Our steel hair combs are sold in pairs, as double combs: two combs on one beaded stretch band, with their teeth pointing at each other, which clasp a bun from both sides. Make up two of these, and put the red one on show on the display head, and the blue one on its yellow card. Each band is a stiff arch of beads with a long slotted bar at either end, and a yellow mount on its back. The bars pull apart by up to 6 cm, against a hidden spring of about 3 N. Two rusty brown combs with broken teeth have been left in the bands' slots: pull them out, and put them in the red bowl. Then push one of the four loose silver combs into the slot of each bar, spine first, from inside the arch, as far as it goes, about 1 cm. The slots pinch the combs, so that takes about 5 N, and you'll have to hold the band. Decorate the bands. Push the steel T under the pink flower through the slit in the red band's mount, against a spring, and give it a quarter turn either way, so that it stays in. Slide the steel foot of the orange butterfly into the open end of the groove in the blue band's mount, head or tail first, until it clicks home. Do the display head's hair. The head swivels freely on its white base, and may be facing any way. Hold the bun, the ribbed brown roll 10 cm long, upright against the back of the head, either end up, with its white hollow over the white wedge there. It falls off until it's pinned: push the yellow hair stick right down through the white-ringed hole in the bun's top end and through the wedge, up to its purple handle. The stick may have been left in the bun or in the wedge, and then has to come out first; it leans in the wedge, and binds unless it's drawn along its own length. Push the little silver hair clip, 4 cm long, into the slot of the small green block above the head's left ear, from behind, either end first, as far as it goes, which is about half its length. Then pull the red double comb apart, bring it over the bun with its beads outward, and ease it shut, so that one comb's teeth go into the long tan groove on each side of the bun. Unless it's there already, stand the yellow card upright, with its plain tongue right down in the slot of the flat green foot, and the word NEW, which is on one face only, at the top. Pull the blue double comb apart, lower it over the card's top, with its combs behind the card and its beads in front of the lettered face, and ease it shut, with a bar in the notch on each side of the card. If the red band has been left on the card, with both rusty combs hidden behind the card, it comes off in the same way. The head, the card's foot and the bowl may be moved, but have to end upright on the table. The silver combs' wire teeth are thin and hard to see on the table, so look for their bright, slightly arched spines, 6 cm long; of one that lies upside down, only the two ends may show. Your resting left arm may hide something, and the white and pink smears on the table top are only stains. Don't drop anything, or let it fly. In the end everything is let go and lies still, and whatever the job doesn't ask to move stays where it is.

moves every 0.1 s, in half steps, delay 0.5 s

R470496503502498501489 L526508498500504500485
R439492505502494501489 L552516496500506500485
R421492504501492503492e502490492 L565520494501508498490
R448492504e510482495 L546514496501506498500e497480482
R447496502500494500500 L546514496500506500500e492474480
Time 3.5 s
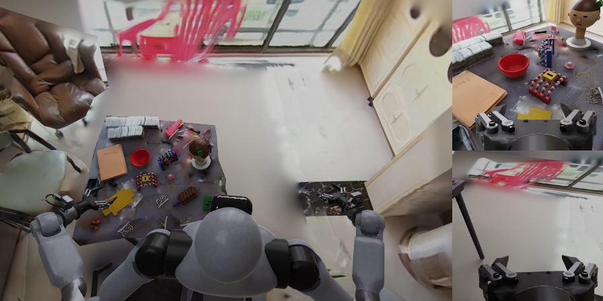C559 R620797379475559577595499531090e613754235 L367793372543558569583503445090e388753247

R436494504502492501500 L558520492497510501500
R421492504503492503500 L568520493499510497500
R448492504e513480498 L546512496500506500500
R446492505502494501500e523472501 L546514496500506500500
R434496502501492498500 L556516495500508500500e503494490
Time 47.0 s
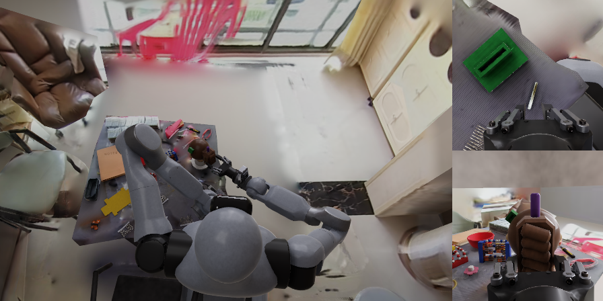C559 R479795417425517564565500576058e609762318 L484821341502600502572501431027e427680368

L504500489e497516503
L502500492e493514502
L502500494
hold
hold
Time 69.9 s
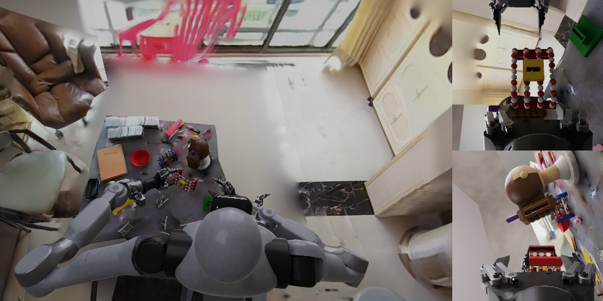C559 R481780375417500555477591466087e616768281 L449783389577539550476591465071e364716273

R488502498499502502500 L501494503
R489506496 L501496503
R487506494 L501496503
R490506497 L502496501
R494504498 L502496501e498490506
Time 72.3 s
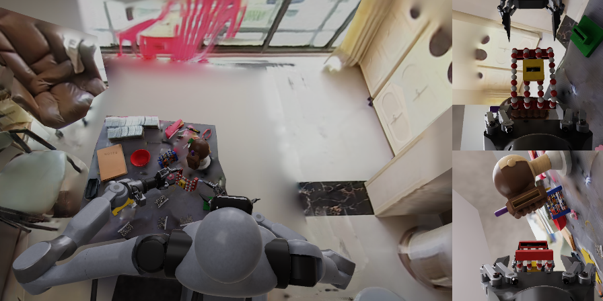C559 R470783372418501557476590464087e608776280 L449782389577539551477591466071e363713275

R491498510
R493498508
R494498506
R496498505501500498467
R499498504501500498467
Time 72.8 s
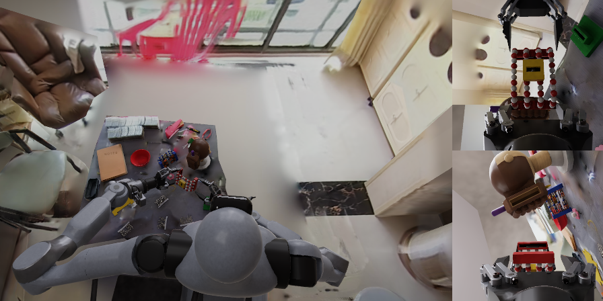C559 R466783375418501557476590464087e604778283 L449782389577539551477591466071e363713275

R501496503502500501477
R500498500500500500484
R500498500500500500484
R500498500500500500484
hold
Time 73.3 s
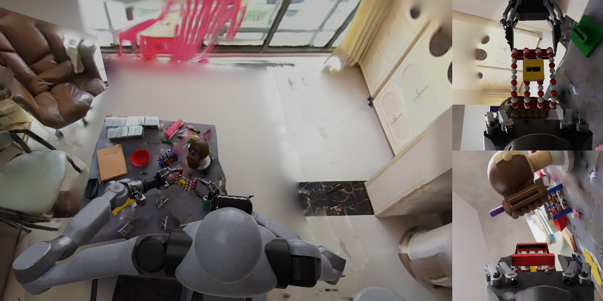C559 R465783376418501557476590464071e602779284 L449783389577539551476591466071e363713275

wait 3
L502498501500500500514
L500498500500500500514
L500502500501500503511
L495506503
L493508502
L491508501
L491508501
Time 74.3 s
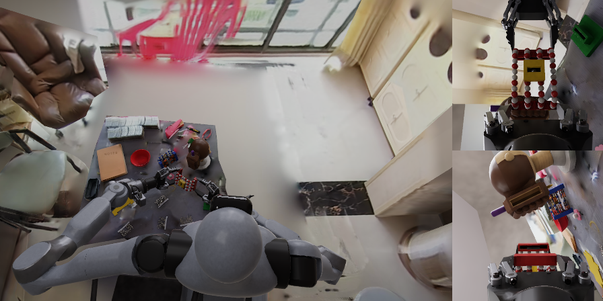C559 R465783376418501557476590464071e603779284 L450781389578538550477591466081e363713274

L468498488
L446486472
L450490479
L453510489499494510500
L449528488494492517500e508488469
R498502499513498494490 L453552495493486523500e503482484
R499502497525496489490 L463570505493484529500
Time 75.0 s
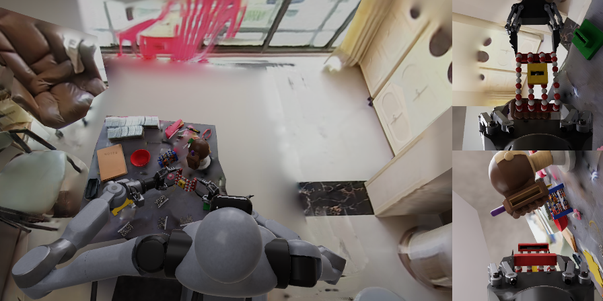C559 R465783376418501557476590464071e603779284 L446779386578538550478591466084e364714270

R499504497522496490490 L475562500492488525500
R497506497525496489490 L477560499489490526488
R496504494532496485490 L468572500486488531488
R497508495535496484490 L471564493481492532492
R497508495535496484490 L473554487477494532500
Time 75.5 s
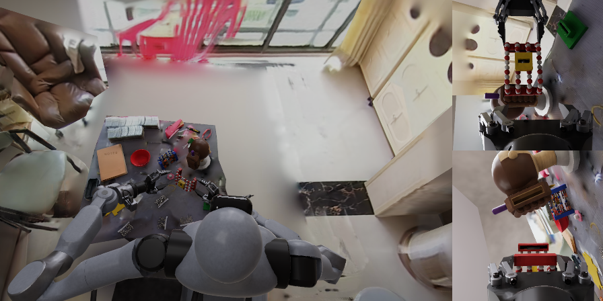C559 R464783376417499556480594472071e603779285 L435786385567550555468586460084e366713263

R497508495535496484490e500498506 L475534486475498532500
R497506495535496484490e501500504 L477522480474502529500
R499506497532496485490 L475518481474502529500
R497504497534496486490 L475518481474502529500
R497506497535496484490 L475516481474502529500
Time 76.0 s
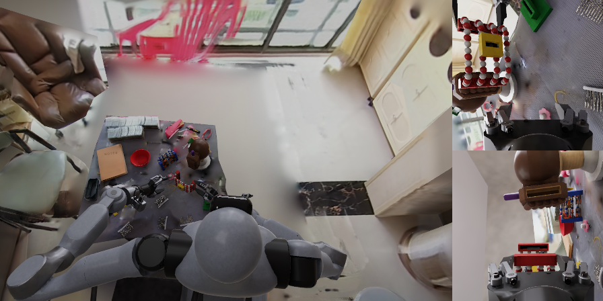C559 R464784375415495552493600500071e604778288 L430800384547572551453569446073e365711268

R497508495535496484490 L472516482474500529500
R497504495535496484490 L473516485472500529500
R497506495535496484490 L471516484471502530500
R499504496535496484490 L469516486474502529500
R499506497530496485490e499500504 L473514487477500526500
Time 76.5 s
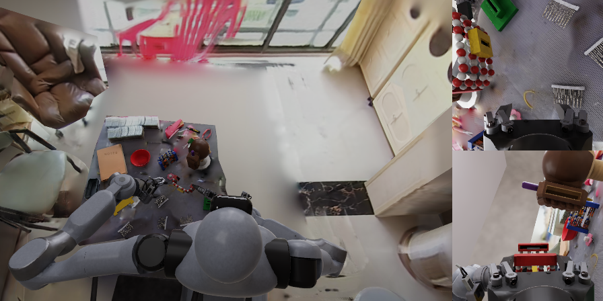C559 R463786373412491547507595531071e605777292 L425806377527592528438539432073e363708281

R499504497520496492490e496502499 L477510493483500520500
R498502499521498492490 L484508497492500510500
R496504494532496485490 L485506499
R496502494535496484490 L485504499
R497502497535496484490 L487502502
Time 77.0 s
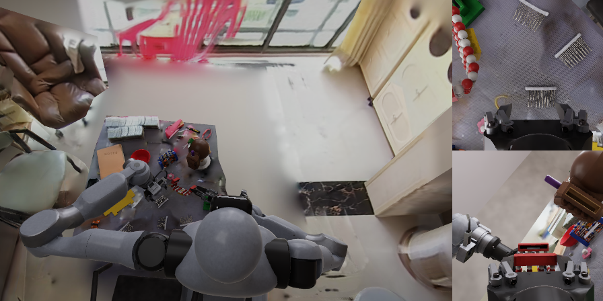C559 R462787372409491540519578560071e606775296 L421809372505600504431506428073e363705300

R497506495535496484490 L487504502
R499506497535496484490 L487504500
R497508495535496484490 L487502500
R497504497535496484490e501498504 L487502500
R497504495535496484490e499500504 L487502500
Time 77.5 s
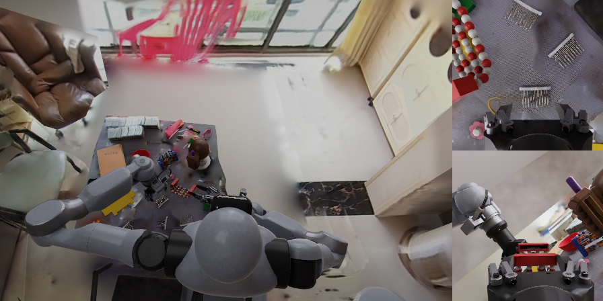C559 R461788371407492535524557579071e606774298 L421809371502600501430502429073e364704306

R499502497534496486490 L487502500
R497500497534496486490 L487502500
R497502497535496484490 L491502501
R497498495520496492490 L494502500
R499496497 L496502501
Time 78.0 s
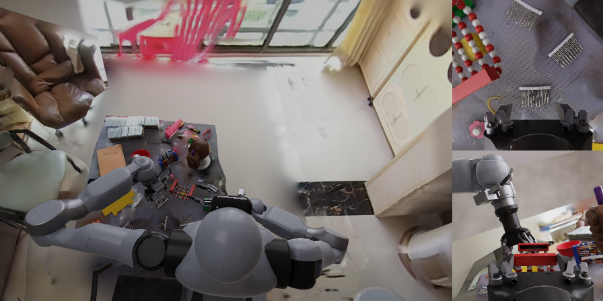C559 R461790370404496529527524593071e607772302 L420810371502600501430502429073e364704306

hold
hold
hold
hold
hold
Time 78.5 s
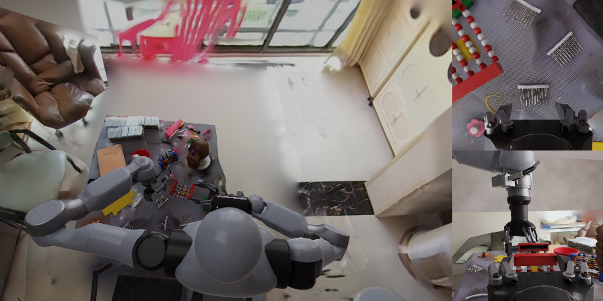C559 R460790369403499525525501597071e608771304 L419810371501600501431501428073e364704306

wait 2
L501522498
L501540498
L499542496
L499534497
L500524500
L500518500
L500516500
L500516500
L502514501
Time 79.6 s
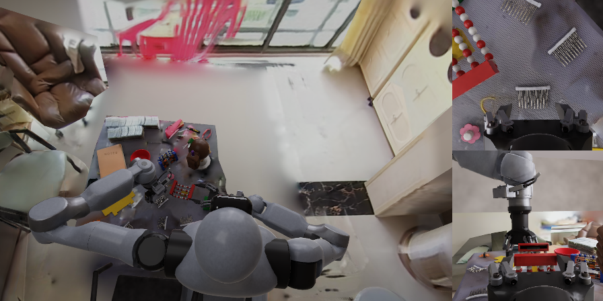C559 R460790369403499525525501597071e608771304 L419817371500600501431501428073e365705308

L502512501
L500512500
L500512500
L500508500500498500475
L502502501500498500475
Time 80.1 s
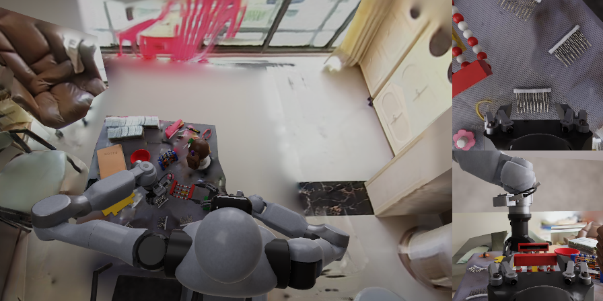C559 R460790369403499525525501597071e608771304 L419822371500600500431500428073e365705311

L501500503501500498483
L502500501501500498488
L502500501500500500488
L502500501500500500488
hold
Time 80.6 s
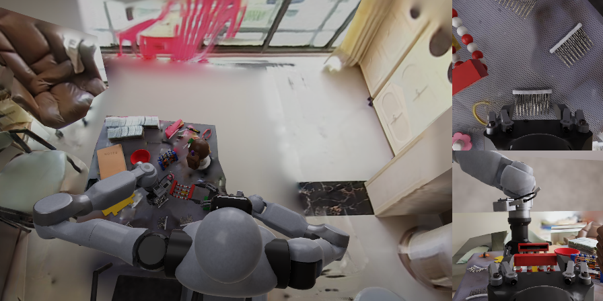C559 R460790369403499525525501597071e608771304 L418824371500600500431500427061e366705311

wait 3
L502462501
L503422503500498500490
L513396519499490502490
L518392527498484506490
L522390535498482506490
L524388535496480505490
L527398534498478506490e517454545
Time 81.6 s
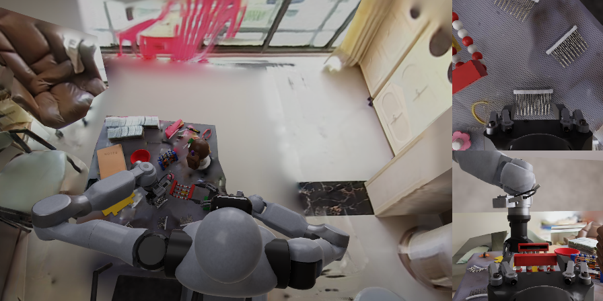C559 R460790369403499525525501597071e608771304 L418817370500600499432499427061e365704311

L534408530500478506490e521444545
L544434512501478503490
L559456505504480499490
L543476497504488499490
L549490493505490497490e516460516
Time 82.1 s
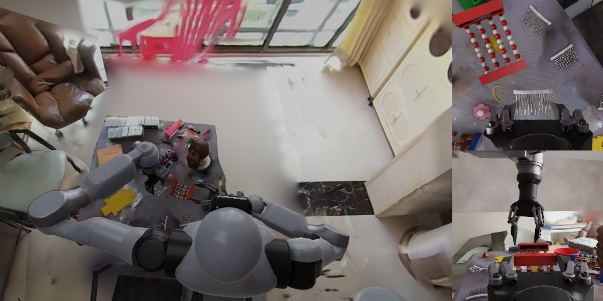C559 R460790369403499525525501597071e608771304 L424790376496600493447492416061e367700315

L564500485506486496490e519452519
L563500483507486498490
L558508483507488498490
L551512485505492497490e518472521
L543512485503494497490e519468519
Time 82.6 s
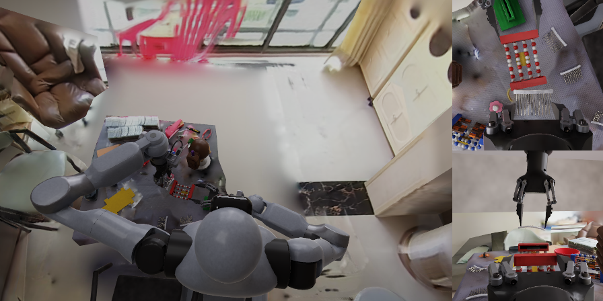C559 R460790369403499525525501597071e608771304 L436781377497600494463494407061e371691323

L528508490504494499490
L517504493
L503508497
L503514499
L505516497
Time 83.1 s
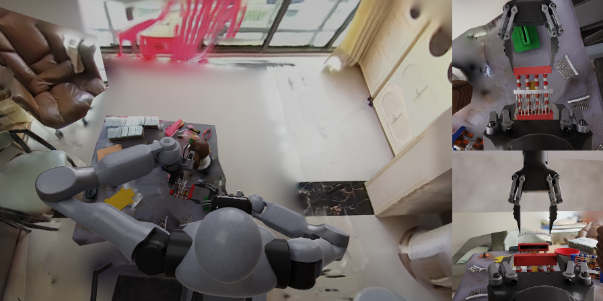C559 R460790369403499525525501597071e608771304 L450783373500600499473499404061e376683328

L506514496
L503514497
L503514497e513478506
L503514497e516472508
L498506499
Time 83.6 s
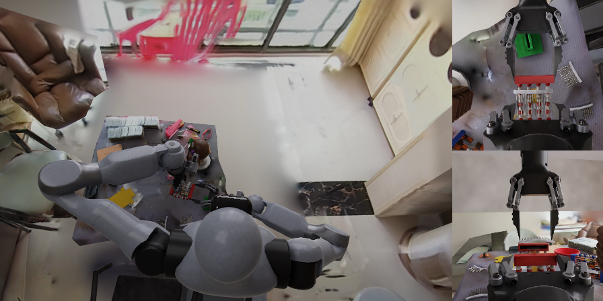C559 R460790369403499525525501597071e608771304 L453786373500600501474501403061e379678331

hold
hold
hold
hold
hold
